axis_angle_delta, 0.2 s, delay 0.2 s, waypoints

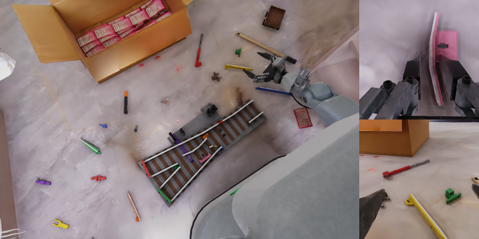R 414 -323 101, 92 28 -27, 29 -96 -1, 101. L 125 714 22, 40 29 -87, 60 -80 1, 22. Camera 151 199 1089, 21 -14 -97, -55 -84 0

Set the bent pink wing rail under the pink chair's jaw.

left position: 0.4 0.2 -0.8; rotation: 0.90 -0.16 0.41 0.8; gripper: 2.2
